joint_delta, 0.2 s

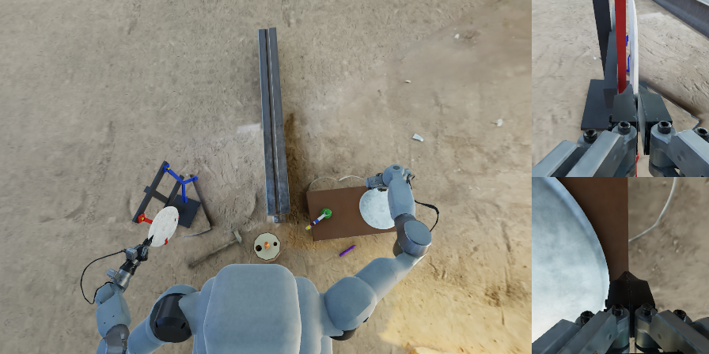R joints -3 38 -55 40 -13 11 -47, 554 -596 162, 22 -13 -97, 97 9 21, 0. L joints 98 -49 -50 -53 -54 -30 65, 279 541 197, 89 -37 -27, -35 -93 13, 3. Camera 79 -26 1516, 36 1 -93, 0 -100 -1

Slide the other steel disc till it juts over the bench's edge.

L483496503519505496506497
